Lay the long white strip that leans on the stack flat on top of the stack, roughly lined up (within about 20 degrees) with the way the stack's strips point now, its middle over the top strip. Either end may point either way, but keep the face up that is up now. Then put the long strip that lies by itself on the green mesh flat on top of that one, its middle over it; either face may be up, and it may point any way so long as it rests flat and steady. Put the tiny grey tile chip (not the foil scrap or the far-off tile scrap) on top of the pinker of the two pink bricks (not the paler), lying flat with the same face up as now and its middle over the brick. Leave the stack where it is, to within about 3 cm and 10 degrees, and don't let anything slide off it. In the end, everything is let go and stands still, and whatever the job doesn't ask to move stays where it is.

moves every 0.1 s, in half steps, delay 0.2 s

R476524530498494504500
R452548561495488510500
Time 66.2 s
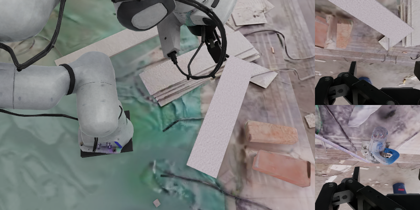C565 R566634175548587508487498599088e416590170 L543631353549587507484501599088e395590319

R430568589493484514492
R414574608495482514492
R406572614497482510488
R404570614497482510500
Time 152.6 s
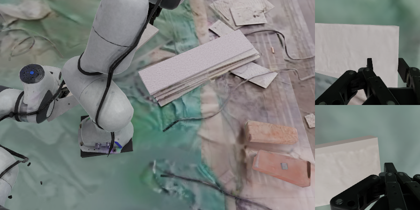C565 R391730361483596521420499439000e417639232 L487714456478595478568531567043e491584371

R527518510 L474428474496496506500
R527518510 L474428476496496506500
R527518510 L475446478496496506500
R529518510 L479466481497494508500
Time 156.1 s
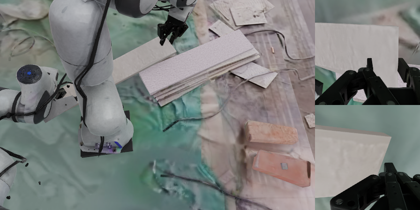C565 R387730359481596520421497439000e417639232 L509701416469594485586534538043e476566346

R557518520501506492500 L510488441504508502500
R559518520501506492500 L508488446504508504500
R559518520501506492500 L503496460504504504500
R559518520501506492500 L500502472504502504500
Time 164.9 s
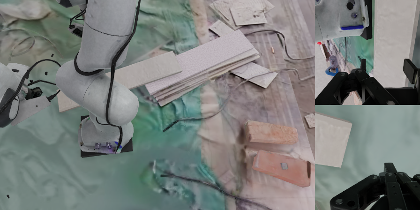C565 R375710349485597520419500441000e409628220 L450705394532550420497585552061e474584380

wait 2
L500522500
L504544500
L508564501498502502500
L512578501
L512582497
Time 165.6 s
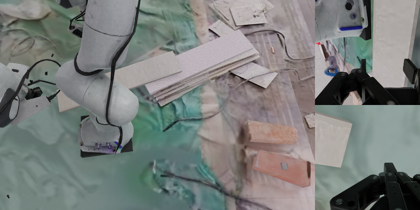C565 R375710349485597520419500441000e409628220 L450706393532551420497585553061e474585380

L508582495496504502500
L507564482
L508546470
L511528463
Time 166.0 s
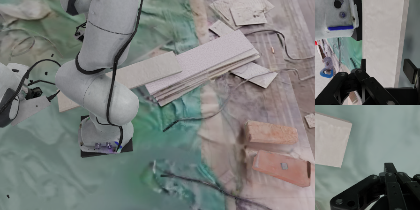C565 R375710349485597520419500441000e409628220 L452715392531551420495585553061e476589384

L511518461
L512514465
L514510475
L513506479502502494500
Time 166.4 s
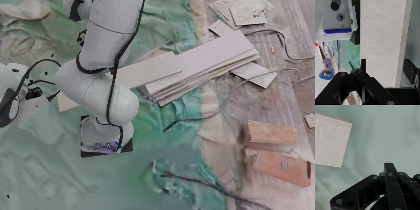C565 R375710349485597520419500441001e409628220 L452719388530550419495586551061e477590385

L513504483502502494500
L513502481502502494500
L513502481504502496500
L513504479504502496500
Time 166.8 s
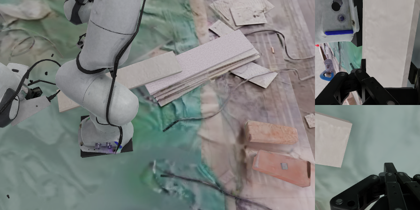C565 R375710349485597520419500441000e409628220 L453719385530549418495586550061e478590384

L513502483
L511500487
L511500491
L509500491
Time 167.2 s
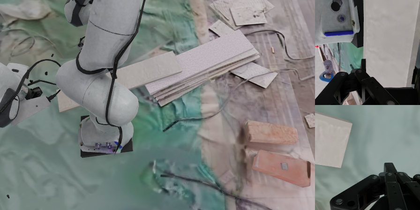C565 R375710349485597520419500441001e409628220 L454720383530550419495586551061e478589383

L509498491
L509498493
L507498492
L504498494
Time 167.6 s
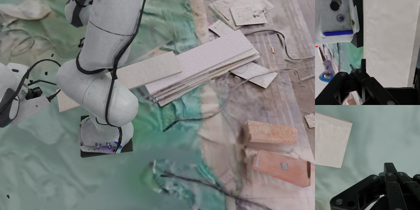C565 R375710349485597520419500441000e409628220 L454720382530550419496585552061e478588383

L504496496
L502496496
L502496498
L502496498
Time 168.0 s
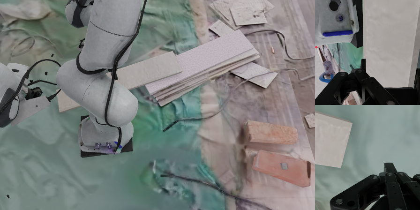C565 R375710349485597520419500441001e409628220 L455720382530551419497585552061e479588382

L502496498
L502496498
L502496500
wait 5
L500496502500500500460
L500496502500500500460
L500492502500500500460
L498490502500500500460
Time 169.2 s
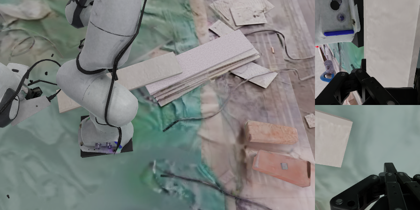C565 R375710349485597520419500441000e409628220 L455720381531550419497585552052e479588382

L496484502500500500472
L494488504502502502477
L494488506504502504479
L493486508506504506482
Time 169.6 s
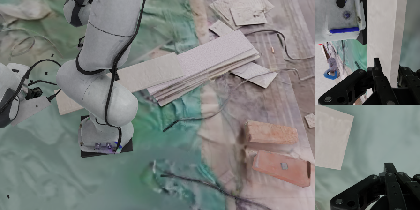C565 R375710349485597520419500441001e409628220 L456716381533548418498587550020e478587381

L493480510506504506484
L491476513507504509486
L491468517507504509488
L489454515505504508488
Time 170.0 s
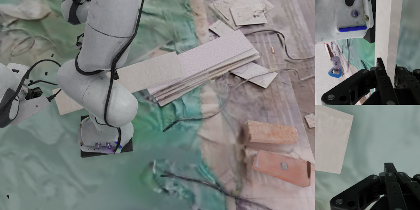C565 R375710349485597520419500441001e409628220 L456712380534546418500587549012e477585379

L487434511503502508488
L488418505501502508490
L490420501497500508490
L494428500496498506490
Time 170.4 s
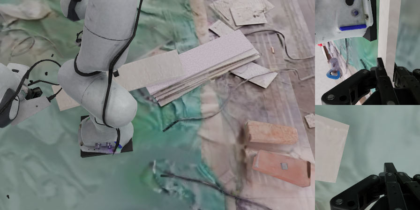C565 R375710349485597520419500441001e409628220 L456709382532550419500585553012e476581375

L502438500495498508490
L504446502495498508490
L514448507493500510490
L521448511493500510490
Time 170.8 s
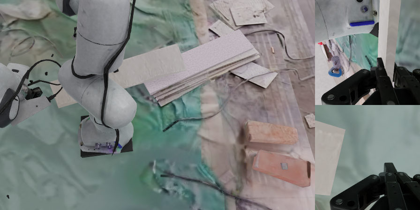C565 R375710349485597520419500441001e409628220 L457702382533551420500585553012e473576369

L537446519493498510490
L549446523493498512490
L564448532493496510490
L579450541493494510490
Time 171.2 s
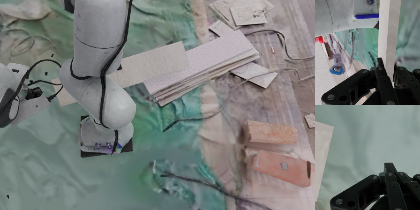C565 R375710349485597520419500441001e409628220 L462698382533550420498585552012e472573365

L567458541495492508490
L571462543495492508490
L577464545493492508490
L579464545493492508490
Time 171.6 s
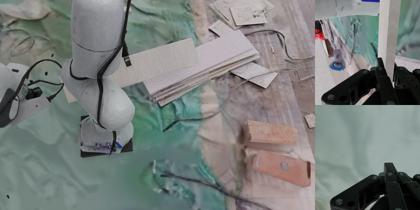C565 R375710349485597520419500441001e409628220 L472694384533549419496586551012e472572363

L587466548493492508490
L591470550493494508490
L595472553493494508490
L569476543493494508490
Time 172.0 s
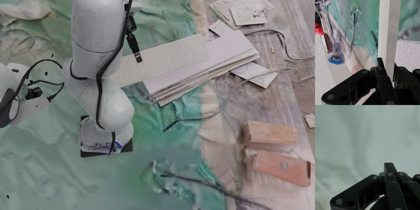C565 R375710349485597520419500441001e409628220 L483693388534549420494586550012e474572362

L569482545493494510490
L573488547491494509490
L587490552491492509490
L575492547491494507490
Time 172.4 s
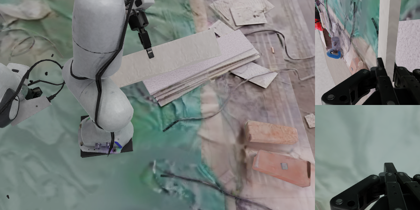C565 R375710349485597520419500441001e409628220 L495691391535549420493586550012e477573362

L579494547491496509490
L583496548491496509490
L593496550489494509490
L573494543491494507490
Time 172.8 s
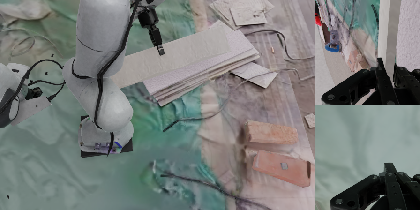C565 R375710349485597520419500441001e409628220 L505691395536549421490587549012e481575363

L577496543491496507490
L581498546491494507490
L585498546490494505490
L595502549489494507490
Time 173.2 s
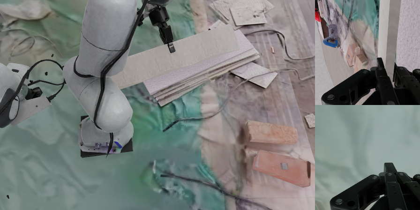C565 R375710349485597520419500441001e409628220 L516692399537549421488587548012e486578365

L595506549489494507490
L579506541491494507490
L574506539492494505490
L564506534490494505490
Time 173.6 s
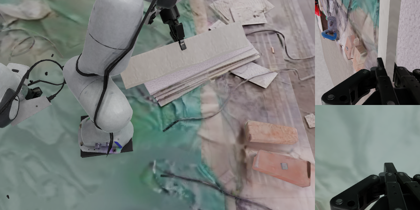C565 R375710349485597520419500441001e409628220 L528693403538548421486587547012e490581367

L558502532490494505490
L554502532490494505490
L548502529490494503490
L544502527492494503490
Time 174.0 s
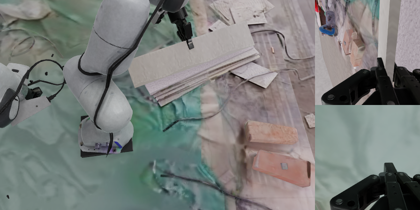C565 R375710349485597520419500441001e409628220 L535695405538548421484587546012e494585369

L537500523492494503490
L533500520492494503490
L533500520490494503490
L533500520490494503490
